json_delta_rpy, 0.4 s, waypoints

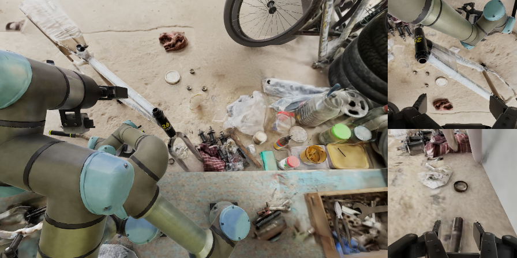R 349 247 54, -7 -74 -67, -100 9 0, 50. L 370 225 692, 49 -3 -87, 1 100 -3, 88. Camera 77 1 1135, 38 -4 -93, -4 -100 3

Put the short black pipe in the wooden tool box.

{"right": {"position": {"x": -2.5, "y": -13.6, "z": -36.2}, "rotation": {"roll": 0.0, "pitch": 0.0, "yaw": -0.5}}, "left": {"position": {"x": 0.0, "y": 0.0, "z": 0.1}}}
